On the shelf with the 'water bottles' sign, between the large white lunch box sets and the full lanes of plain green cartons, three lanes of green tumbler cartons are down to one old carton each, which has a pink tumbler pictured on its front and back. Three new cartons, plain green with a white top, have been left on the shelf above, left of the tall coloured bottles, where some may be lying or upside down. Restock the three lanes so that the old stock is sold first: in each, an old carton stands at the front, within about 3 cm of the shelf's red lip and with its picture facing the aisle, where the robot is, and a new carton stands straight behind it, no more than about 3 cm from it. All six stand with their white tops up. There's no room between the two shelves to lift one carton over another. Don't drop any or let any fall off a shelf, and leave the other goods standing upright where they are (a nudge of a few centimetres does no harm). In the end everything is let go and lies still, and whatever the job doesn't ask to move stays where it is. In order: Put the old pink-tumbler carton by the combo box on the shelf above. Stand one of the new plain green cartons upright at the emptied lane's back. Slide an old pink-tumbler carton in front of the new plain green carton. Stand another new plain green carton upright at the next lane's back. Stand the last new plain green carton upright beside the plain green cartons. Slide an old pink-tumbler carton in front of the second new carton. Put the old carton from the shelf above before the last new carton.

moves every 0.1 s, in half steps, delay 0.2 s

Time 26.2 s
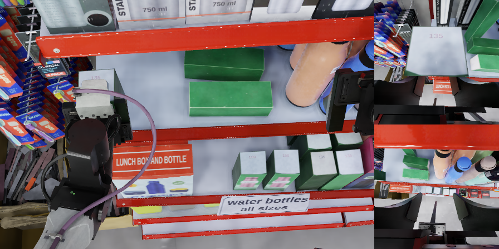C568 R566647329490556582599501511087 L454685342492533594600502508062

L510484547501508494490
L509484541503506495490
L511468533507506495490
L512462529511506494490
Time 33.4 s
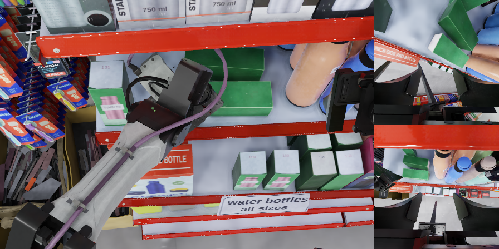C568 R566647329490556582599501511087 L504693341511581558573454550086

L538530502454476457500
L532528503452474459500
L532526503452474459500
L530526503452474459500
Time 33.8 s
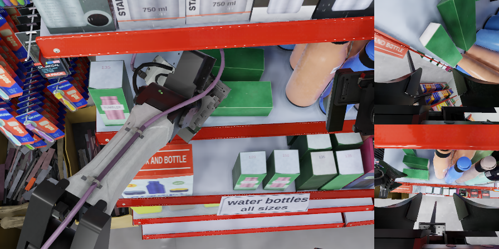C568 R566647329490556582599501511087 L510694344522586546557450565086

L528526502450476458500
L524524503449474460500
L521522505447474460500
L520520502445474461500
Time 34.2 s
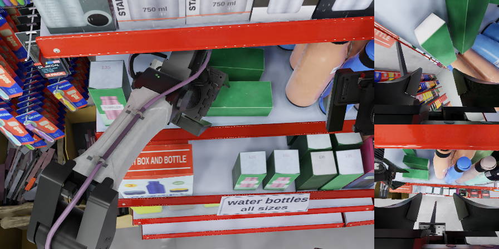C568 R566647329490556582599501511087 L514695348534587536538453580086

L518520504445474463500
L513522505441474469500
L507524504438474474500
L502524500440476485500
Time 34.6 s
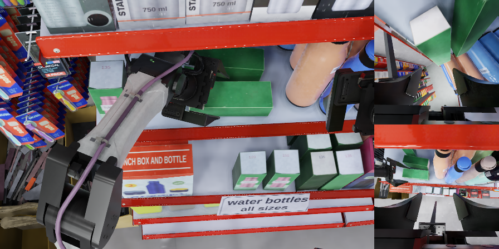C568 R566647329490556582599501511087 L516695352544586525519463591086

L497526495439478491500
L492526490445482500500
L488528487448484503500
L488532481454488506500
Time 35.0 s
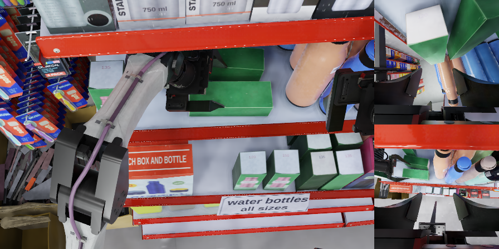C568 R566647329490556582599501511087 L517694358547587516507478597086

L486532480457488509500
L488536479461490508500
L490540481465492509500
L490548479470494508500
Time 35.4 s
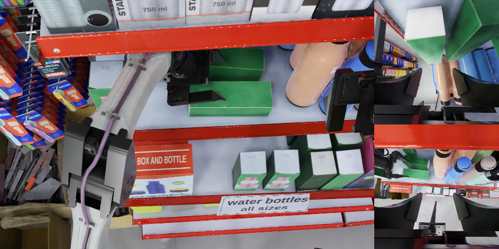C568 R566647329490556582599501511087 L517693360544589510503488599086

L492554480474496507500
L493552476476496505500
L493546478479496504500
L493546478479496504500
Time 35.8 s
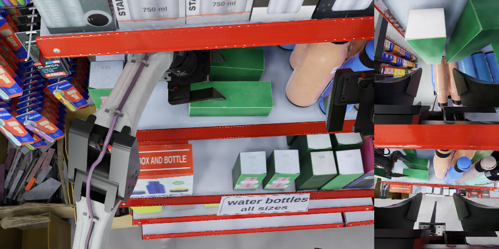C568 R566647329490556582599501511087 L516694360543590507502491600086

L495546478479498504500
L494542480481498504500
L494542480481498504500
L494538480481498504500
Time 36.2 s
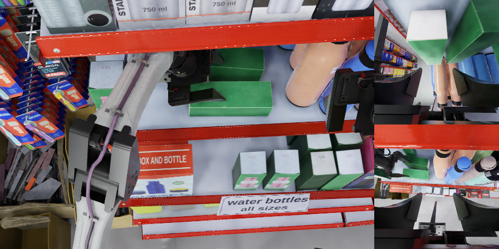C568 R566647329490556582599501511087 L516695360543590506501492600086

L496530483485498503500
L497518485489500502500
L498504491
L499498496
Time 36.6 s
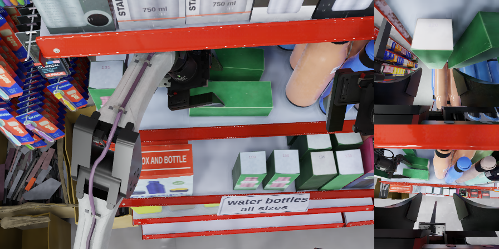C568 R566647329490556582599501511087 L516700358541591501500499600086

hold
hold
L502498500
L502498502
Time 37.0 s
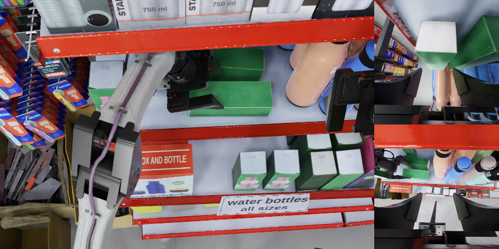C568 R566647329490556582599501511087 L515700357540591499500501600086

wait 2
L502498502
L502496502
L502496502
L508510508505498497500
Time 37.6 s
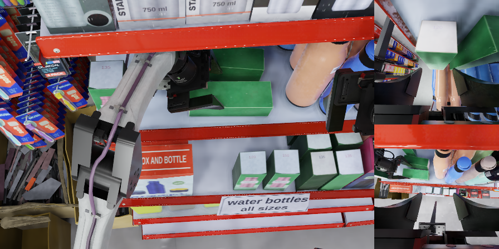C568 R566647329490556582599501511087 L516700357541591499501501600086

L517522516509498496500
L515522516509498498500
L517520514509498498500
L520520513509498498500
L519528506
L515520507
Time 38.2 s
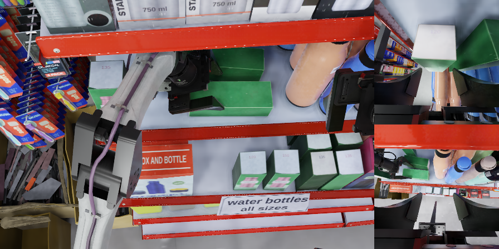C568 R566647329490556582599501511087 L516704358542591500500500600086

L517516508504500499500
L519514506
L518518502
L517518498502502500500
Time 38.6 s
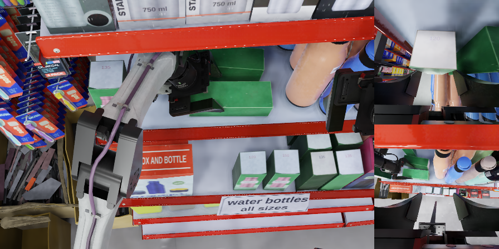C568 R566647329490556582599501511087 L516707359542591500499500600086

L514518493500502500500
L514516493
L514516493
L515510495
